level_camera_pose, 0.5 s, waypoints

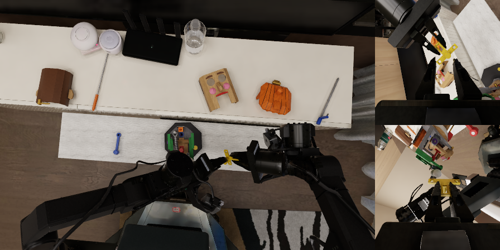R 129 649 -60, -82 58 5, 32 52 -79, 13. L 87 634 -69, 81 53 24, -35 78 -52, 29. Camera 870, -1 100 5, 100 1 0
R532662235418558505532552421013 L522659233581553524465578448029

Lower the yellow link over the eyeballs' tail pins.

R533663235419558506532553421000 L522661233581554523464577447030
